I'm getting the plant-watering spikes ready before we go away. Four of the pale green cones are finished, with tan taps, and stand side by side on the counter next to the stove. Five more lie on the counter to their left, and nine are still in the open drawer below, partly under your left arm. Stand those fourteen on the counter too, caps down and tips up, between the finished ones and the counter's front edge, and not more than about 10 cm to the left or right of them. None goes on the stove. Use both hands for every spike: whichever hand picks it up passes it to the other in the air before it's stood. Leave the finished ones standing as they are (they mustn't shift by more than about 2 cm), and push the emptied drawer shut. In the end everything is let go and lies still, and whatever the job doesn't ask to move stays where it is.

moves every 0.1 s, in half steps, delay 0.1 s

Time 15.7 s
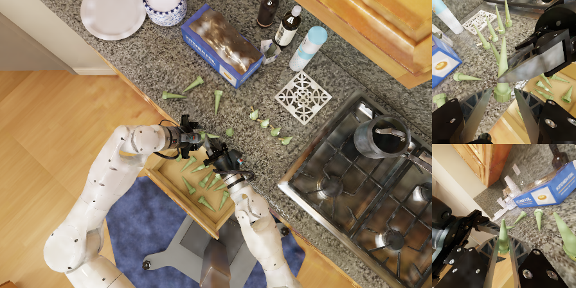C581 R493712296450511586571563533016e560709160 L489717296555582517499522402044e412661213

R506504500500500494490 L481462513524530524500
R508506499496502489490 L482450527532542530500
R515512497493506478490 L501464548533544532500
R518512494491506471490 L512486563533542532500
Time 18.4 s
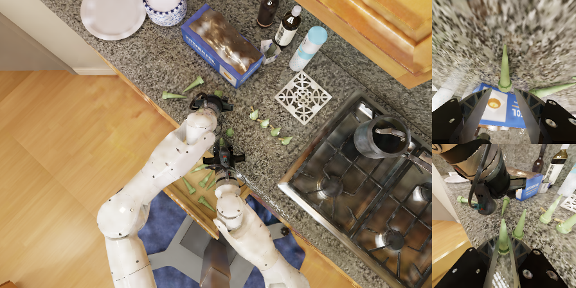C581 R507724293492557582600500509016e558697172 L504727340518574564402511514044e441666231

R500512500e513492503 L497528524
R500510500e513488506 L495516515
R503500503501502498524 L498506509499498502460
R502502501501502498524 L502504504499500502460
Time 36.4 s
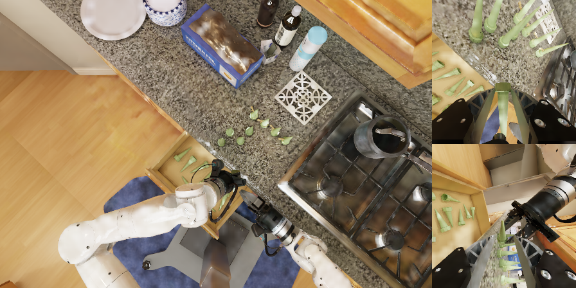C581 R524717248425513565504403523039e614672137 L520722261546584528587452501030e414671214

R473516537
R481510525499500502491
R490506515499502502491
R498504506499502502466
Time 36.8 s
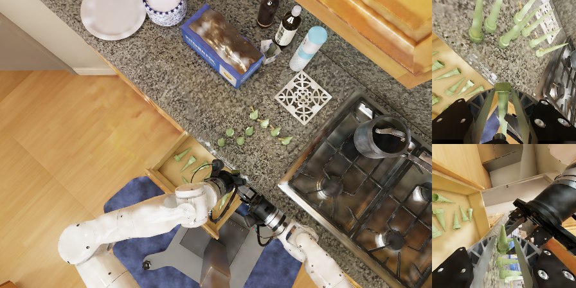C581 R518719254424512564505403524033e610675144 L520722261546584528587452501030e414671214

R497504500499500502470
R500502500499500502485
R500502500500500500487
R500502500500500500487
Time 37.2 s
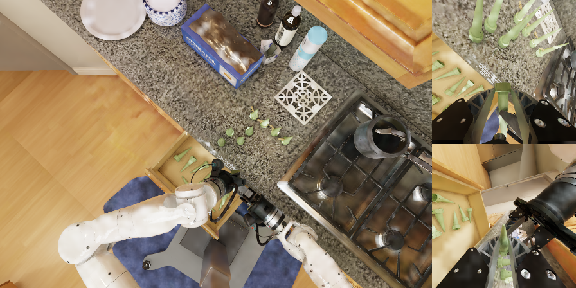C581 R518720254424512564505403525014e610675145 L520722261546584528587452501030e414671214

R500502500500500500487
L500498500500500500515
L500498500500500500515
L491486495503506503512
L479472490503510505500
R501498508491508508490 L451474484504516511500
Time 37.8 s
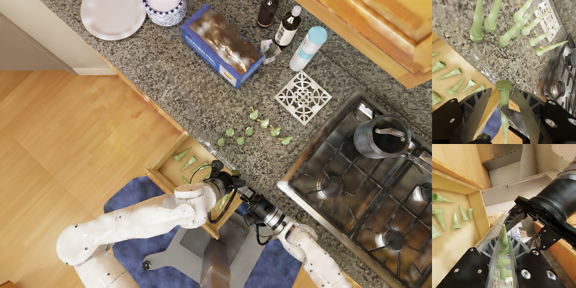C581 R518720254424512564505403525014e610676145 L519720260546585527588453498044e413669213

R500498518483516514490 L427486477507520517500
R496496529472528526490 L429522478507522517500
R496496539463538534490 L437554478506524518500
R493494539460540537490 L442578476504524520500
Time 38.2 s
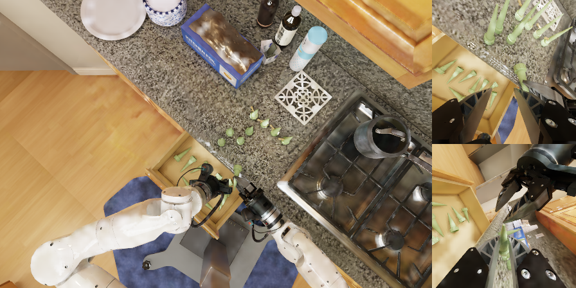C581 R519720260435514575524411538014e608678145 L505721256540588525591463482044e406659206

R493488539462540538490e478542507 L449584477503524518500
R496490539459540538490e471546512 L454588476500522518500
R496488539459540538490 L457588479503522518500
R494484540462540538490 L460590482504522517500
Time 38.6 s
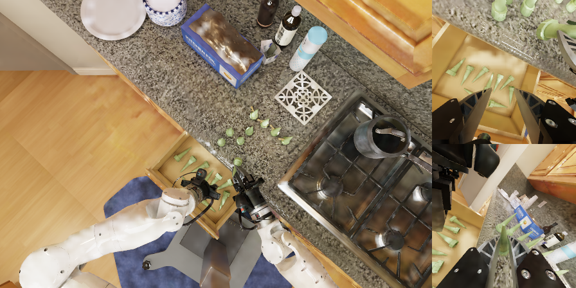C581 R519720269456524586560437549014e603686148 L495738252532592522591477465044e403655203

R494486540462540538490 L462592480503522518500
R496490541460542537490 L466592481503522518500
R497492543460542537490 L469592481501522517500
R493500539461540535490 L475590483501520517500
